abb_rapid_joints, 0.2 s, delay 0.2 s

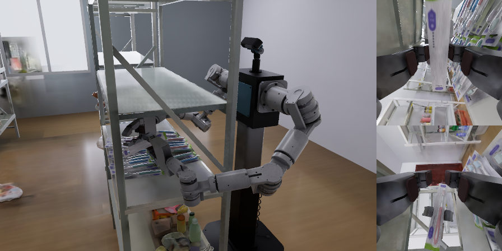R joints 123 -80 52 91 43 -23 -102, 736 -40 157, 69 72 -4, -7 2 -100, 44. L joints 33 69 -33 -42 35 -66 -5, 637 39 162, 14 -99 -6, -20 3 -98, 48. Camera 892 1350 733, -32 -88 -34, -94 34 0
T_ROB_R: MoveAbsJ [122.7,-80.1,52.1,91.0,43.1,-23.4,-102.0], vmax, fine, tool0;
T_ROB_R: g_MoveTo 43.9;
T_ROB_L: MoveAbsJ [32.6,69.3,-33.3,-42.3,34.9,-66.3,-4.5], vmax, fine, tool0;
T_ROB_L: g_MoveTo 47.8;

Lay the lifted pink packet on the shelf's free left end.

T_ROB_R: MoveAbsJ [117.4,-80.9,54.9,96.8,23.6,-27.6,-104.2], vmax, fine, tool0;
T_ROB_R: g_MoveTo 43.5;
T_ROB_L: MoveAbsJ [28.3,64.2,-30.3,-30.5,35.5,-78.3,-1.7], vmax, fine, tool0;
T_ROB_L: g_MoveTo 47.4;
